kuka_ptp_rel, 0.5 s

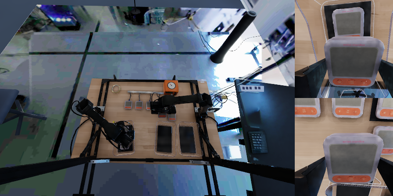R joints 2 110 96 -77 0 91, -11 -101 124, 0 -1 -100, 1 -100 1, 70. L joints -36 102 89 -78 0 -128, -198 201 143, 0 1 -100, 2 -100 -1, 70. Camera -275 24 1013, 41 0 -91, 1 -100 1

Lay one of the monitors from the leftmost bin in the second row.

R: PTP_REL {A1 -0.20, A2 3.34, A3 -13.21, A4 16.31, A5 0.12, A6 0.82}
R: GRIP(56.0)
L: PTP_REL {A1 -0.02, A2 0.23, A3 0.23, A4 -0.07, A5 -0.10, A6 -0.15}
L: GRIP(56.2)
